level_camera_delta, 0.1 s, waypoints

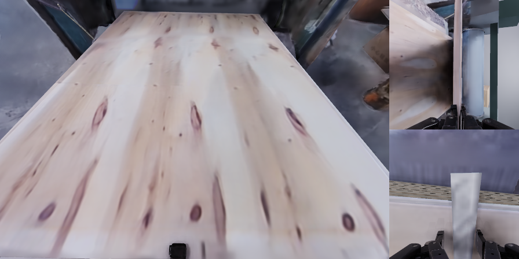R 361 746 23, -47 88 -3, 6 0 -100, 48. L -20 304 -87, 1 38 93, 1 -93 38, 6. Camera 866, 1 94 34, 100 -1 0

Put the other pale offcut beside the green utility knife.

R497500493500500500501 L500499500501500500494
